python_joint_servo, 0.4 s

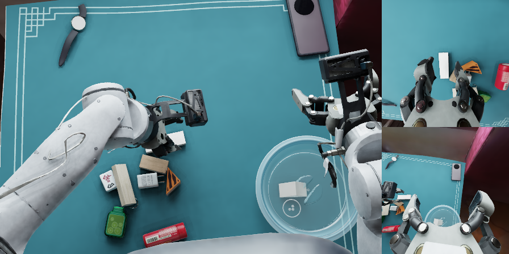R joints -88 -79 93 -127 -78 -4 64, 461 -251 284, 82 10 -56, 14 -99 3, 121. L joints 40 -73 -28 -64 58 -41 -45, 438 28 67, 6 -42 -90, -99 -14 0, 45. Camera 185 6 1092, 25 -2 -97, -7 -100 0
right.servo_j([-1.542, -1.371, 1.630, -2.223, -1.355, -0.064, 1.110])
right.gripper.move(0.121)
left.servo_j([0.704, -1.280, -0.484, -1.114, 1.008, -0.707, -0.792])
left.gripper.move(0.045)

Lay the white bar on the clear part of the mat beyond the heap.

left.servo_j([0.698, -1.289, -0.478, -1.077, 1.015, -0.705, -0.788])
left.gripper.move(0.046)
